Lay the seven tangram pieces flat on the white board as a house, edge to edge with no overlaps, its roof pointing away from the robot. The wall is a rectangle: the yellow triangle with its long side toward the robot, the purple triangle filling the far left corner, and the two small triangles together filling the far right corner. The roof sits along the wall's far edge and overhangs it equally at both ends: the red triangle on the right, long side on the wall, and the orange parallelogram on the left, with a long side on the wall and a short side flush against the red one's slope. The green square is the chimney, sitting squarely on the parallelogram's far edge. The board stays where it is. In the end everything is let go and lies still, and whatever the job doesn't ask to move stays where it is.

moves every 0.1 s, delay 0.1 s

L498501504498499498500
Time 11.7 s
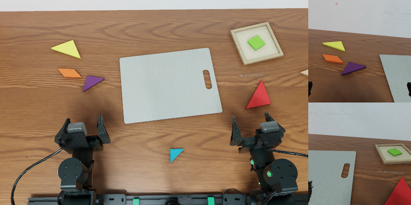C570 R568682304487510599599496514087 L447685304491513599599495510086

L495501509495497495500
L491501515492495491468
L488495519491493488468
L486485524493491485486
L486481528494490483500
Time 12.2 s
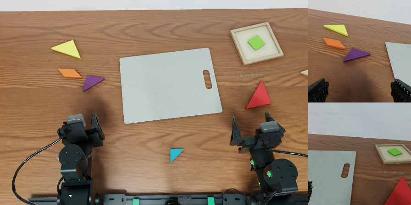C570 R568682304487510599599496514087 L444691310487532594598488518055

L485483530494489482500
L485483532494489482500
L485483533495488482500
L485486533494488482500
L485487533494488482500
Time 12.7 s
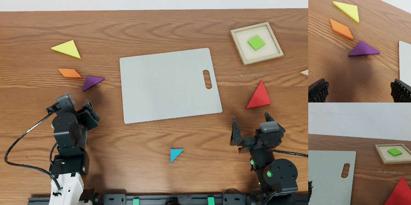C570 R568682304487510599599496514087 L438694320482554582589474537055

L485488534494487483500
L486489534495487483500
L486490534495486483500
L485491535494486483500
L485491536494485484500
